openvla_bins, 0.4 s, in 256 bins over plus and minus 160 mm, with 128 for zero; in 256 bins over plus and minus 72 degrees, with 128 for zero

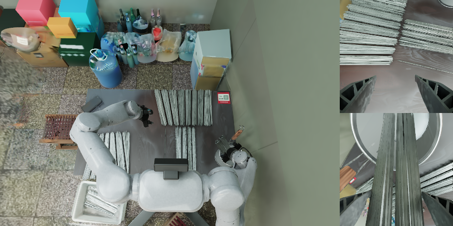R 354 228 1299, -16 -10 98, -71 70 -4, 71. L -124 41 1350, 44 22 87, 23 91 -34, 56. Camera 1540, 1 -36 -93

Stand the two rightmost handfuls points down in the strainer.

135 135 144 129 127 141 93 128 128 128 128 128 128 173
